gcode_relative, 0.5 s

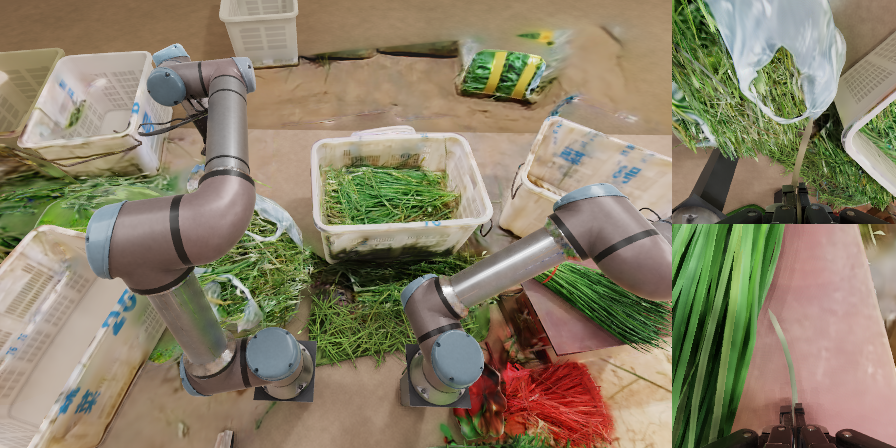R 364 -874 337, 0 0 -100, 100 -5 0, 3. L 494 371 695, -30 -34 -89, 75 -66 0, 4. Camera -174 49 1438, 54 3 -84, 3 -100 -1

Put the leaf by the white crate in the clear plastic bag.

T1 G91 G1 X0.0 Y0.0 Z0.0 A0.0 B0.0 C0.0 S3.0
T2 G91 G1 X-5.2 Y-0.5 Z3.7 A0.0 B0.0 C0.0 S0.0
